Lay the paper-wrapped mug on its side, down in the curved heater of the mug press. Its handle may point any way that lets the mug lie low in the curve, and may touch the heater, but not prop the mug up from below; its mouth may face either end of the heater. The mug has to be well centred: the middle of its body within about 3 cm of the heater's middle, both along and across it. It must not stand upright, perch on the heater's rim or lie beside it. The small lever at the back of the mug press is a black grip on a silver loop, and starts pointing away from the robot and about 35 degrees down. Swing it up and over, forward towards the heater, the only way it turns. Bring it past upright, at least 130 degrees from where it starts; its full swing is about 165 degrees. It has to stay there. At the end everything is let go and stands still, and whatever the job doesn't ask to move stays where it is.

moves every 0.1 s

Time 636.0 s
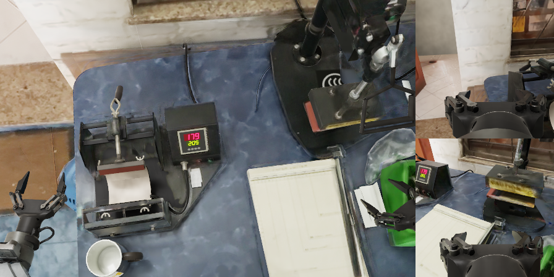C570 R600753308455556569583497556090e593736178 L396755321504528596600501496090e441751179

R502500500500500499500e503498499
R506498501500499496500e510493497
R511496503500497492500e521486496
R515494505500495488500e532477494
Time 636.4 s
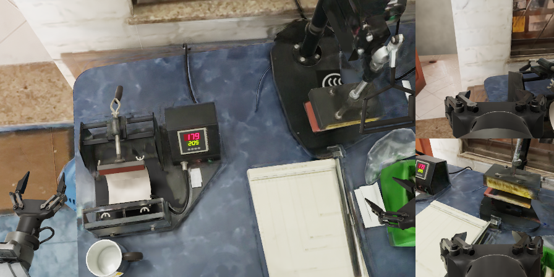C570 R604752309458559569581491557090e599732177 L396755321504528596600501496090e441751179

R517492507500493485500e540469494
R516491510501491483500e547460496
R512489515501489482500e552451500
R503490519500486482500e556443508
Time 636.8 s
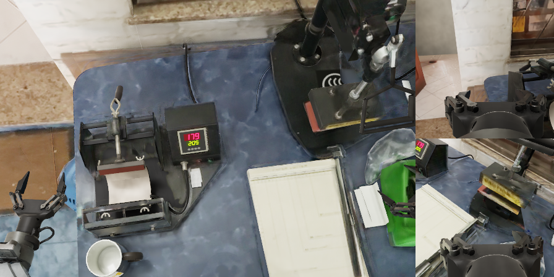C570 R610747315465566567569471566090e616716177 L396755321504528596600501496090e441751179

R490492524501482483500e557437517
R476496527501480484500e554433527
R460504526500478487500e550431539
R442511523499476491500e544433551
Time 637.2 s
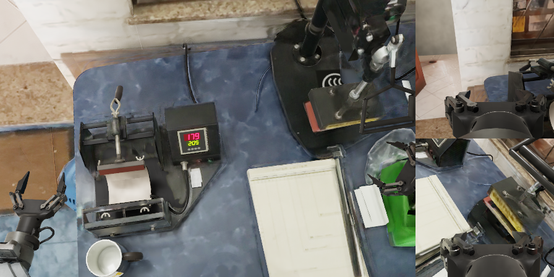C570 R598745326460569560542456579090e636691190 L396755321504528596600501496090e441751179

R427522517498475494500e536438563
R412531507497474499500e527446573
R400539493495475504500e517457581
R394545479493477507500e507470586
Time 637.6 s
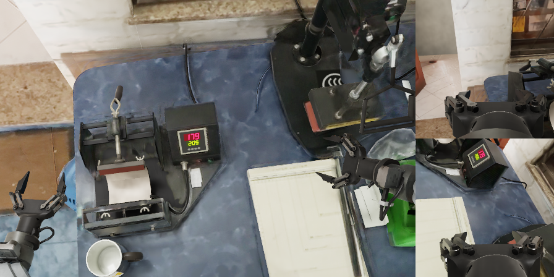C570 R568753329445569546518456588090e645672213 L396755321504528596600501496090e441751179

R389547464490479510500e498484588
R388546450488481514500e489498586
R391542439487484516500e482512581
R398539431485487516500e476523573
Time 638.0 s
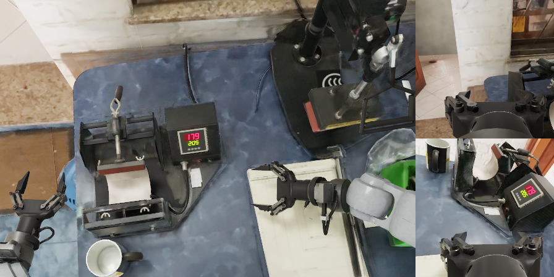C570 R521770309421559519502472596090e640671248 L396755321504528596600501496090e441751179

R406530427484490516500e472531564
R416522426484493516500e470536553
R426516428484495515500e470539542
R438512433484497513500e471539532
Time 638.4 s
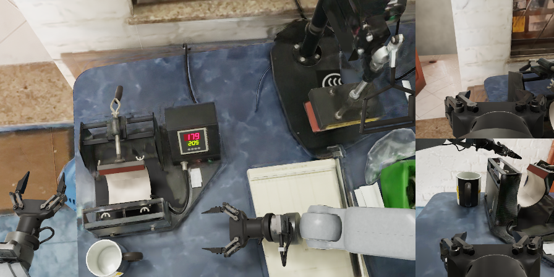C570 R490777282409543502499494600090e628684267 L396755321504528596600501496090e441751179

R449507442486499511500e473536523
R460503452488499508500e478530516
R471502464491499505500e483523510
R483500480495500503500e489514506
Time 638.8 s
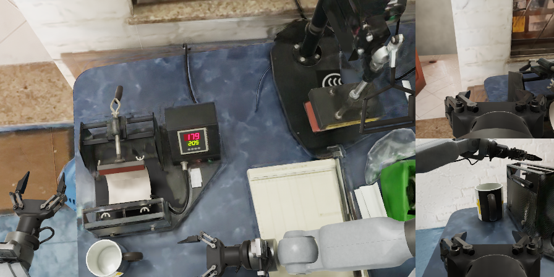C570 R476778266406534496499508600090e620694273 L396755321504528596600501496090e441751179

R492499491e495506503
R498500496
R499500498
hold
hold
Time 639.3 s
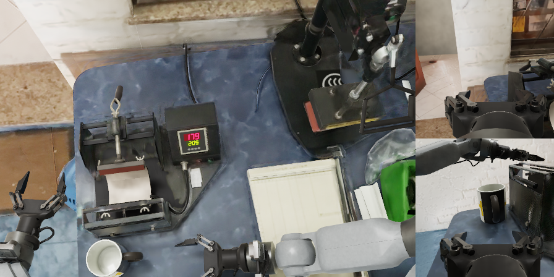C570 R475778265406533496498509600090e619695274 L396755321504528596600501496090e441751179

R490499502501499495460
R481499506502499489460
R468492509504497486469
R462493510505496484488
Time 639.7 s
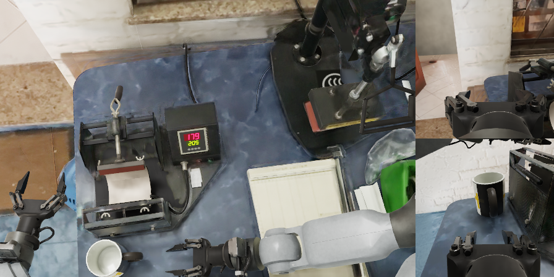C570 R469781267414552496499507600050e612695280 L396755321504528596600501496090e441751179

R459496508506496484500
R459501505506496484500
R460507501504496489500
R461511501503497493500
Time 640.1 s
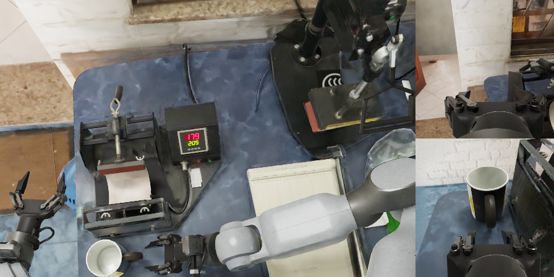C570 R455785269428569497496500600049e594698292 L396755321504528596600501496090e441751179

R472515500501498496500
R477511497
R488510498
R492506499e488498505
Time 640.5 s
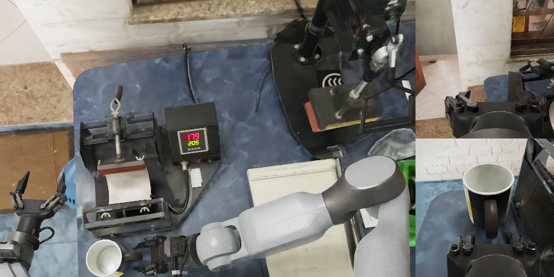C570 R448789268429570496495500600049e584702294 L396755321504528596600501496090e441751179

R496502500500500500460e492495505
R499501501501500500460
R500500501501500500462
R500500500500500500480
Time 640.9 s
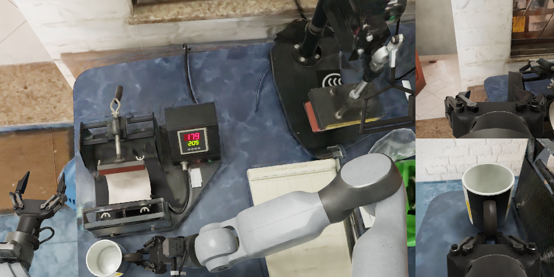C570 R447790269429570497495500600016e582701295 L396755321504528596600501496090e441751179

R500500500500500500484
R500500500500500500484
R500500500500500500484
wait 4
R503489498 L503496504499500496460
R506479495 L506493508498500492460
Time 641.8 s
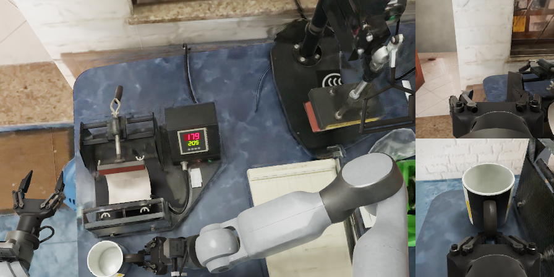C570 R449789267430571496495500600016e584699296 L397755322505529595600496496069e440751180

R514469496510490502490 L510487514497500487466
R520464498519481502490 L514484519496500484485e486500519
R528469500522478501490e515446510 L516483522496500485495e449488499
R528472501523477502490e515445507 L515488521495501487500
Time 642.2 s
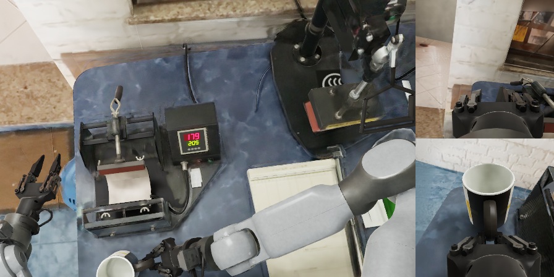C570 R457777266429570495469475592016e589685298 L401747330511531595596473497045e428748184

R528477505523477501490 L518496518493502489500
R527478506523477501490 L519499519492503489500e435466506
R525479509524477501490 L519497521493503491500e449470517
R524480510523477501490 L515496522493502493500
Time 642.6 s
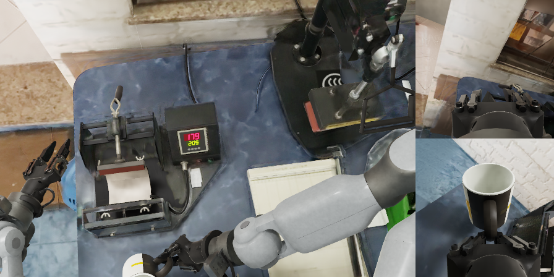C570 R467771267429570494445450567016e594668298 L407745338518536591591459498045e404737184

R521481512523477501490 L518497522493503494500
R520482515524477502490 L517496522493503495500e469475529
R518482516524476502490 L516498522493503497500e470472530
R517484517524477501490 L515499523493503499500
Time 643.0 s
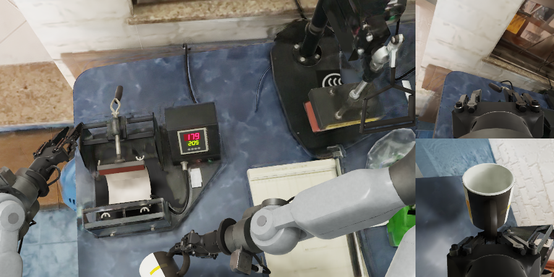C570 R476764272430571492429431517016e599652294 L416743348526544586587450499045e390726197

R514484520524477502490 L516501523492503500500
R513485519523477502490 L516501523492503501500e481471537
R511486524524477502490 L514503523492503503500
R509486525524477502490 L514504523492502504500
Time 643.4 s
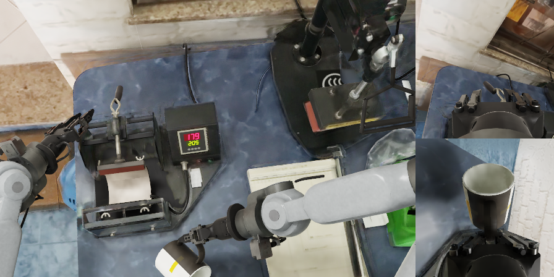C570 R481759279430571491434432468016e601641290 L422743357529554579587451501045e384716213

R507487526524477502490 L515505523491502506500
R506488526524477502490 L516506523491503507500e492461544
R504490528523477502490e500489495 L514508523491503509500
R502491529523477502490e498491498 L511511522491502510500
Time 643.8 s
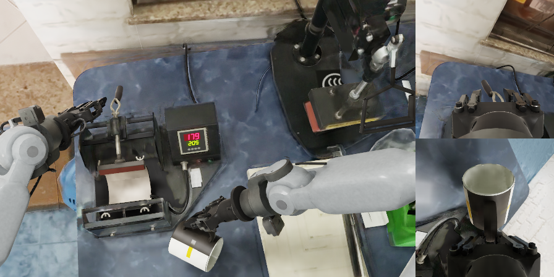C570 R484756288431572491456448427016e601635288 L429746366526567570592460504045e382701231

R498491533523477503490 L512513521490502511500
R496492533523476503490 L510515521489501513500e513453549
R493494536523477502490 L507517520490500515500
R490495537523478502490 L504520519490500517500
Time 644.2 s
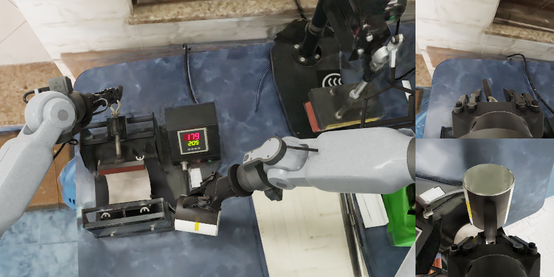C570 R482754301431572491487475404016e595633290 L434753374514580558597478507045e388685250

R482495539522478502490 L502522514489500516500e532455545
R476496538520479502490 L497519512491500516500e536457540
R474495530513487501490 L491515509494499514500
R476495521506494501490 L492513505495499511500
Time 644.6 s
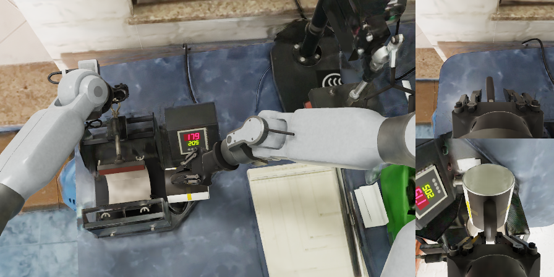C570 R474752314432572491511498401016e585632294 L435761378498588547600497509045e400672264

R484496509502497501490 L495507502497499505500e515487512
R493497504 L496501502e506491505
R497498500 L495499501
R497498500
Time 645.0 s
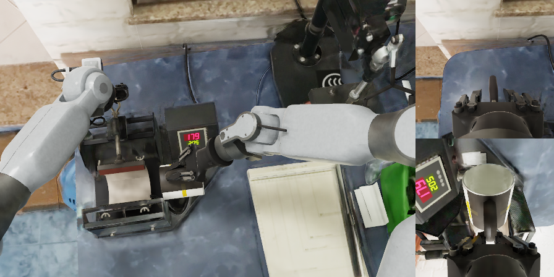C570 R472752316432572491512499401016e583632295 L434762378495589545600501509045e403669267

R497497501
R497497501
R498498501
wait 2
R495500496
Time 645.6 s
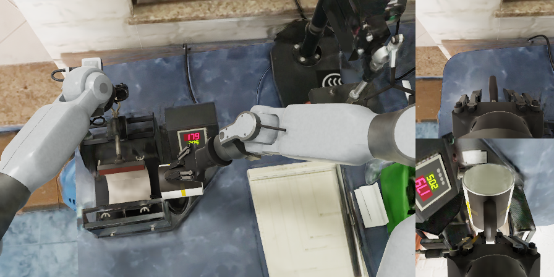C570 R471752316431572491512499401016e582632295 L434762378495589546600501509045e403669267

R491502493501500499490
R482502492
R475501493
R466501495
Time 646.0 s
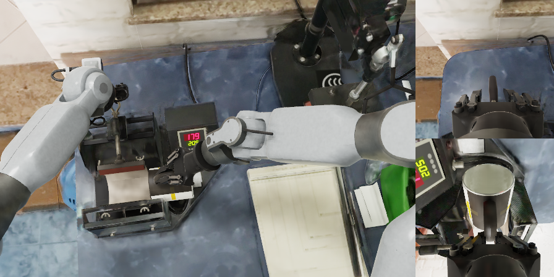C570 R463752313432573492512500401016e577632297 L434762378495589546600501509045e403669267

R462501496
R457501495
R455501495
R457502494
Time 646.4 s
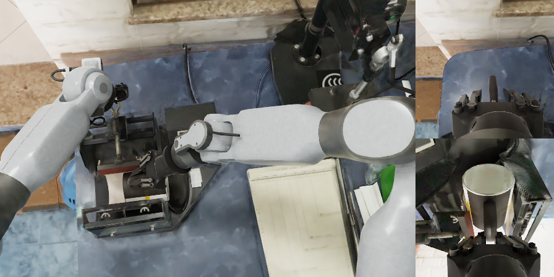C570 R447752312432573492512500401016e565635300 L434762378495589546600501509045e403669267

R459502494
R465503495e481517507
R469503496e487520507
R481506499
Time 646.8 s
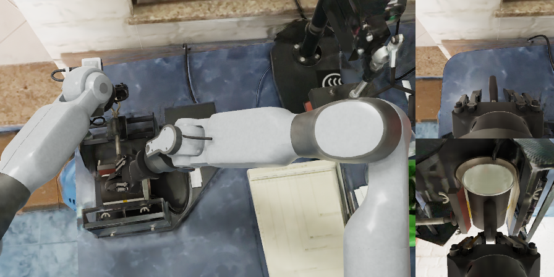C570 R434753309432573491512500401016e557640302 L434762378495589546600501509045e403669267

R490509502
R498511503
R500510501e506516504
R501507501e508514504
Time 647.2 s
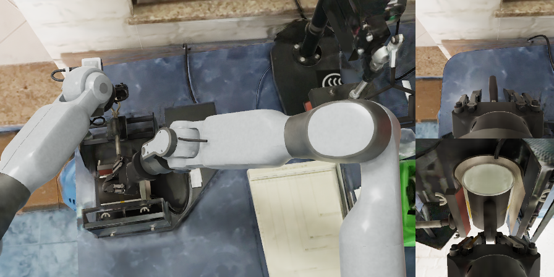C570 R432756309432573491513500401016e556644303 L434762378495589546600501509045e403669267

hold
R501501502
R502501501
R502501501
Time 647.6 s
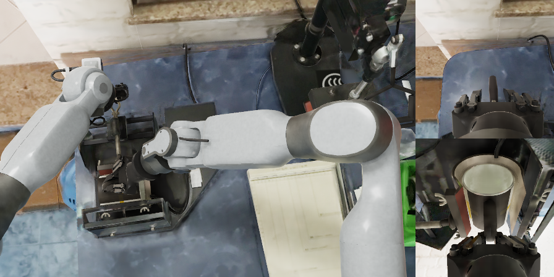C570 R432756310432573491512500401016e557646304 L434762378495589546600501509045e403669267

hold
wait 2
R500501500501500500529
R500501500500500500529
R501501499500500500524
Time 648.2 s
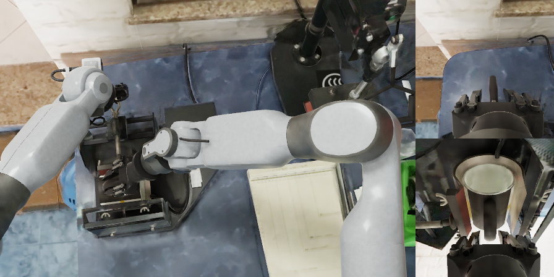C570 R432756310432573492512500401040e557646304 L434762378495589546600501509045e403669267

R501501500500500500508
hold
hold
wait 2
L500507504500500500495
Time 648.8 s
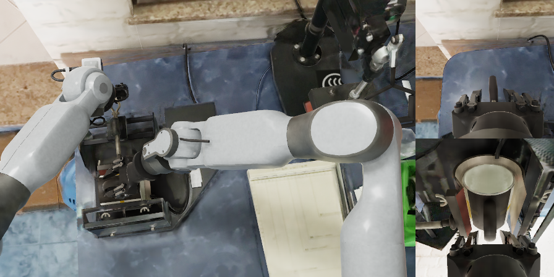C570 R432757310432573492512500401044e557646303 L434762379495589546600500509045e404670267

L501514507500500500495
R507492500 L499523510
R515484501e523495497 L498527512e522505513
R530470504e539485492 L496529513e526505514
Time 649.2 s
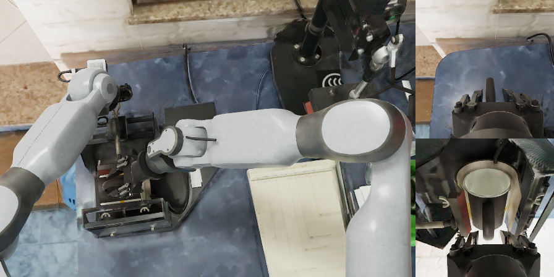C570 R437753310432573491513500401044e563644302 L436771383497589546600499509041e410673271

R538458505 L493527514
R545456506 L493522512
R549460506 L495519509
R554467504 L496513507
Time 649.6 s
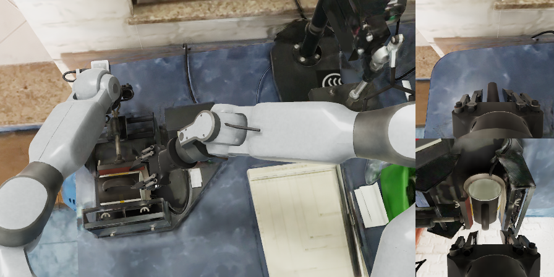C570 R455738311432573491513500401044e582635296 L434779387496589546600500509041e417677274

R556471503 L497509504
R549480501 L498504502499500501460
R540486501 L499502500499500501460e507495503
R528492500 L500501500500500500472e505493503
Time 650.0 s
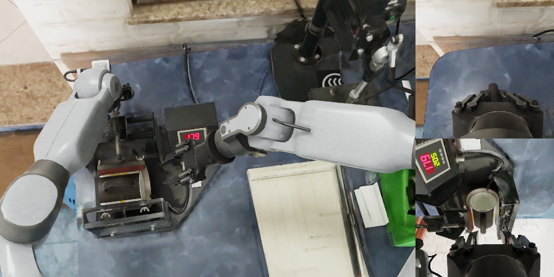C570 R473732311432573491513500401044e598631287 L434781388496589545600500509020e420678276

R519495500 L498500500500500501481
R509497499 L498500500500500501481
R503498500 L499501500500500501481
hold
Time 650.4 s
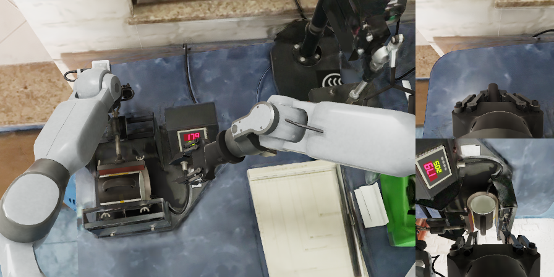C570 R477731312432573492512500401044e602631285 L434781388495589545600501509020e420676276

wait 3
L498495505502500500490
L498490509505500500490
L498478516509500501490
L498469521512499501490
L498454522516499501490
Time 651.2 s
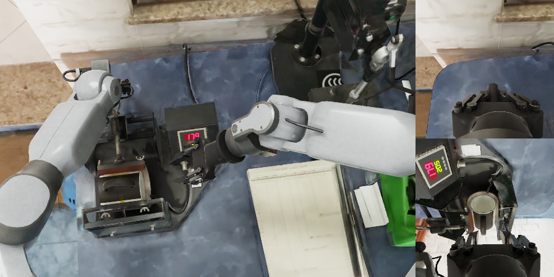C570 R477731312432573492512500401044e602631285 L433774393494583556600501509020e416673274

L498446520518500501490
L500444509517501501490
L501445501517500500490
L502447491517500500490
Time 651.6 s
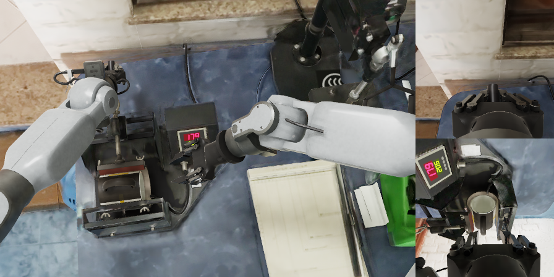C570 R477731312432573492512500401044e602631285 L432752396491566575599501510020e404665267

L503451484516501500490e462491473
L504456475516501500490e462497470
L504460470516500500490
L505468463516501501490
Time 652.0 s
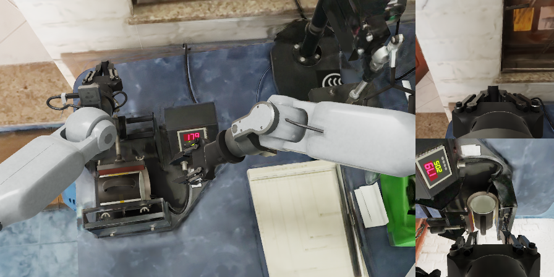C570 R477731312432573492512500401044e602631285 L433734387490545589599502510020e391662256

L505473459516501501490
L505483454515501500490
L504489452515501500490e477517472
L504499451515500500490e481525475
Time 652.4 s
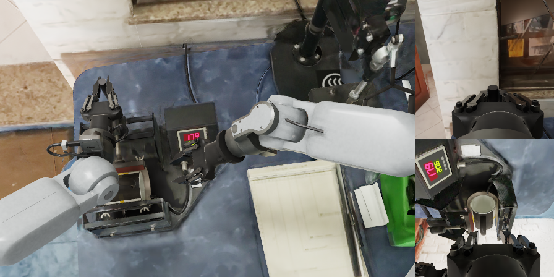C570 R477731312432573492512500401044e602631285 L435725370490521597600502510020e382666245

L504507451515499499490
L502513461511500500490
L501516471507500500490
L500513485e497515493
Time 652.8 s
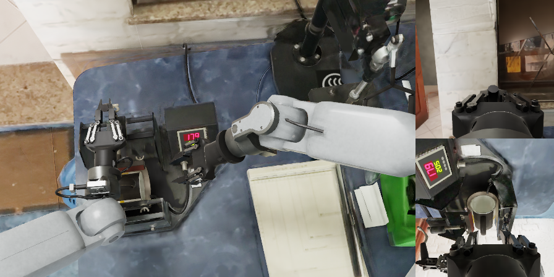C570 R477731312432573492512500401044e602631285 L437727357490503599599502510020e379673241

L499510493e497509494
L498509497
L498509497
L498509497
L498509497
L498509497
L498509497
L498509497498500499525
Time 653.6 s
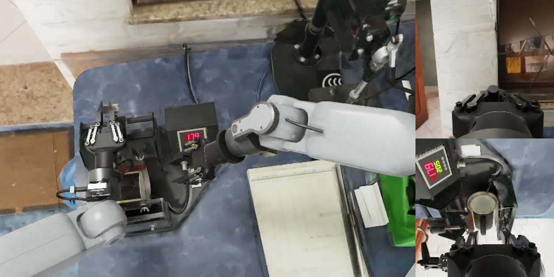C570 R477731312432573492512500401044e602631285 L437727356490503599599501510021e379675240

L498509497498500499525
L499507498498500500521
L501500500499500500506
hold
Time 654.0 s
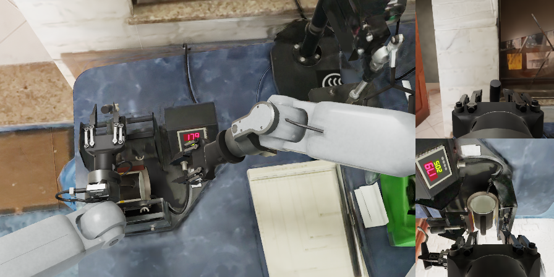C570 R477731312432573492512500401044e602631285 L436729356489505599599501511044e379675240

L502499500
hold
L502496488
L502493476
L502487465
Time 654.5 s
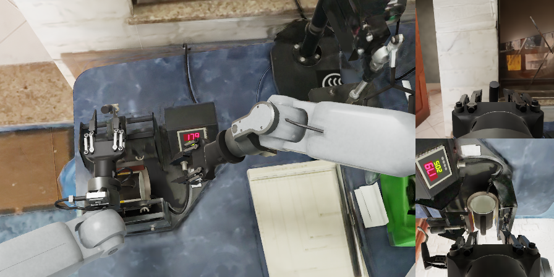C570 R477731312432573492512500401044e602631285 L437727349489505599599501511044e377674236

L504480459e483502468
L505478464e485503469
L504480472
L503484482
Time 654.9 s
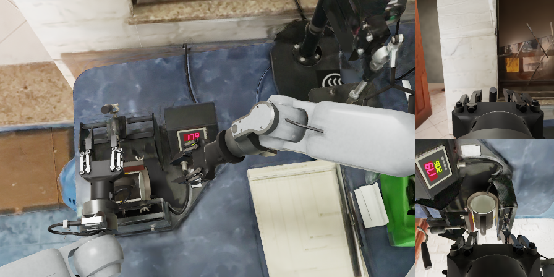C570 R477731312432573492512500401044e602631285 L438719337490505599599501510044e372674226

L502488489
L500494495
L499497498
hold
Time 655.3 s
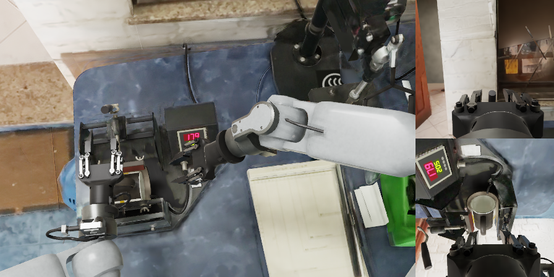C570 R477731312432573492512500401044e602631285 L439717335490505599599501510044e371673224

hold
hold
hold
hold
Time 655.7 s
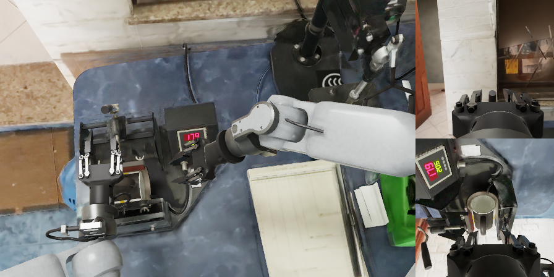C570 R477731312432573492512500401044e602631285 L439717334490505599599501510044e371673224

hold
hold
hold
hold
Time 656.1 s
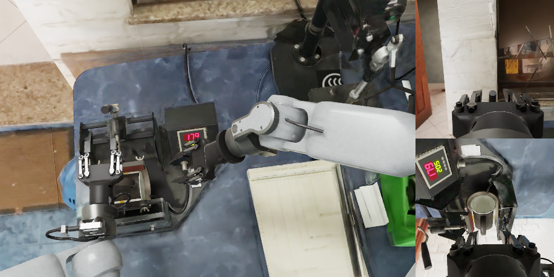C570 R477731312432573492512500401044e602631285 L439717334490505599599501510044e371673224

hold
hold
hold
hold
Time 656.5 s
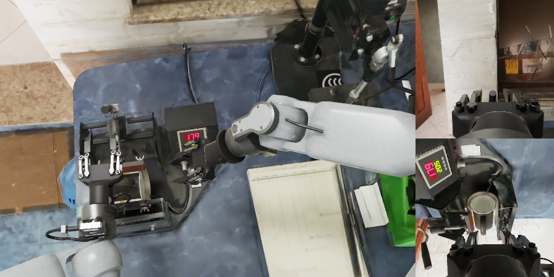C570 R477731312432573492512500401044e602631285 L439717334490505599599501510044e371673224

done
